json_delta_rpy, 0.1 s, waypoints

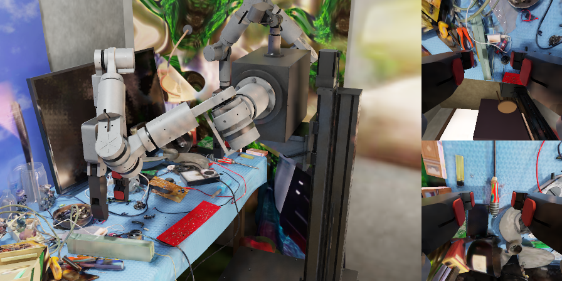R 301 -361 60, 0 0 -100, 3 100 0, 106. L 378 430 151, -2 1 -100, 1 -100 -1, 106. Camera -420 1593 866, 35 -87 -34, -93 -37 0

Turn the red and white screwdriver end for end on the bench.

{"right": {"position": {"x": -0.4, "y": 1.2, "z": -6.8}, "rotation": {"roll": 0.1, "pitch": 0.0, "yaw": 0.0}}, "left": {"position": {"x": 0.1, "y": -0.1, "z": 0.1}}}
